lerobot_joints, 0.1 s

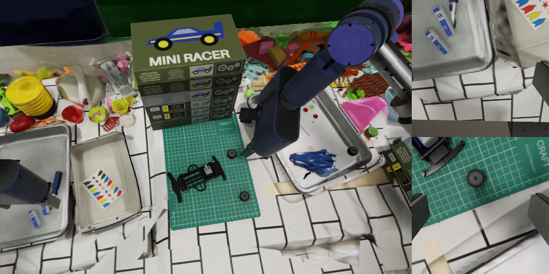R joints 160 -92 -123 -48 42 97 -32, 555 29 107, 6 25 -97, 97 -23 0, 73. L joints 58 81 -92 -109 -13 141 -18, 408 481 116, -1 0 -100, -1 -100 0, 90. Camera 293 147 623, 46 -3 -89, -2 -100 2
{"right_j1.pos": 159.9, "right_j2.pos": -91.7, "right_j3.pos": -122.9, "right_j4.pos": -47.8, "right_j5.pos": 42.1, "right_j6.pos": 97.1, "right_j7.pos": -31.8, "right_grip.pos": 81, "left_j1.pos": 58.2, "left_j2.pos": 81.4, "left_j3.pos": -92.1, "left_j4.pos": -108.8, "left_j5.pos": -12.8, "left_j6.pos": 140.9, "left_j7.pos": -18.2, "left_grip.pos": 100}

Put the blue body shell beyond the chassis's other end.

{"right_j1.pos": 159.7, "right_j2.pos": -89.1, "right_j3.pos": -124.3, "right_j4.pos": -50.1, "right_j5.pos": 44.2, "right_j6.pos": 95.2, "right_j7.pos": -31.1, "right_grip.pos": 81, "left_j1.pos": 58.2, "left_j2.pos": 81.2, "left_j3.pos": -92.3, "left_j4.pos": -108.9, "left_j5.pos": -12.9, "left_j6.pos": 141.0, "left_j7.pos": -18.0, "left_grip.pos": 100}
